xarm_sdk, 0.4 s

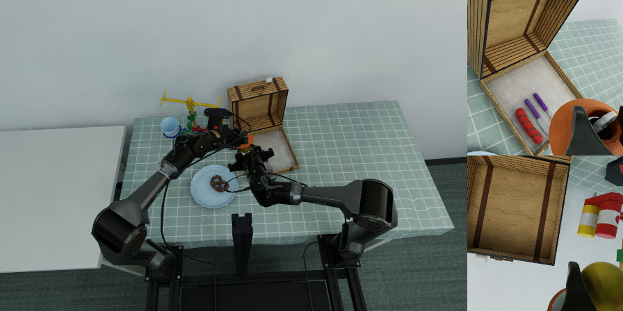R 298 -3 221, 87 15 -48, -25 96 -15, 33. L 322 14 278, 52 -61 -59, -47 -79 40, 27. Camera -155 49 981, 50 -1 -87, -7 -100 -2
right.set_servo_cartesian([298.5, -2.7, 221.4, -162.6, 60.0, -150.0])
right.set_gripper_position(282)
left.set_servo_cartesian([322.3, 14.1, 278.0, 146.2, -44.4, -5.7])
left.set_gripper_position(231)

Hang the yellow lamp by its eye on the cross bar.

right.set_gripper_position(0)
left.set_servo_cartesian([319.5, 11.6, 273.4, 146.6, -43.6, -6.7])
left.set_gripper_position(0)
